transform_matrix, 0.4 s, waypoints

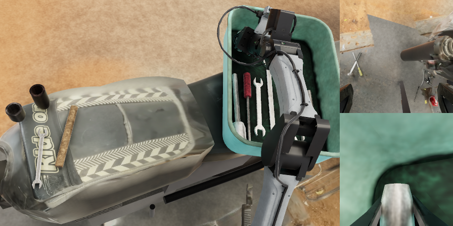R 608 -485 30, 75 1 -66, -33 -87 -38, 32. L 280 358 168, 46 1 -89, -1 -100 -2, 98. Camera 60 -7 752, 42 -24 -88, -26 -96 13
right matrix: 0.573 -0.326 0.752 0.608 -0.500 -0.866 0.006 -0.485 0.650 -0.379 -0.659 0.030; gripper: 0.032
left matrix: 0.889 -0.012 0.459 0.280 -0.018 -1.000 0.009 0.358 0.458 -0.016 -0.889 0.168; gripper: 0.098

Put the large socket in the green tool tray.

right matrix: 0.571 -0.325 0.754 0.607 -0.499 -0.867 0.005 -0.485 0.652 -0.379 -0.656 0.032; gripper: 0.044
left matrix: 0.888 -0.011 0.459 0.280 -0.016 -1.000 0.007 0.358 0.459 -0.014 -0.888 0.168
